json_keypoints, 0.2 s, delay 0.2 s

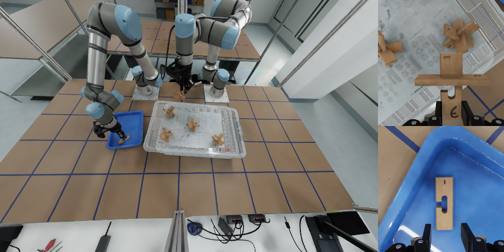R 525 -430 63, 0 0 -100, -77 -64 0, 42. L 362 15 364, 0 0 -100, -67 -75 0, 28. Camera 870 7 819, -49 7 -87, 2 100 6
{"right": {"points": [526.0, -430.4, 183.0, 549.4, -410.2, 63.0, 501.6, -450.0, 63.1]}, "left": {"points": [362.5, 14.8, 483.7, 346.3, -3.0, 363.7, 378.3, 32.9, 363.7]}}

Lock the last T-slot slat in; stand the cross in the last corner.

{"right": {"points": [526.3, -430.4, 156.1, 549.9, -410.2, 36.0, 501.7, -450.3, 36.1]}, "left": {"points": [362.6, 14.9, 483.9, 355.8, 7.6, 363.9, 369.1, 22.5, 363.9]}}
